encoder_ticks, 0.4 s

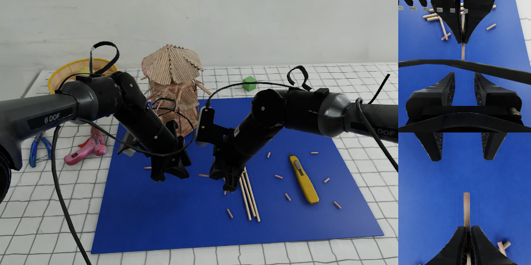R joints 35 113 -81 23 47 -57, 315 17 71, 4 39 -92, 99 -15 -2, 2. L joints -20 108 -76 -33 61 -84, 324 86 84, -10 -47 -88, -99 15 3, 25. Camera 27 60 535, 66 -2 -75, -3 -100 0
2449,3334,1132,2310,2585,1400,2,1825,3280,1188,1675,2744,1091,25

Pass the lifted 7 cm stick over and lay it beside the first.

2449,3336,1131,2310,2585,1400,0,1780,3301,1185,1655,2702,1072,24
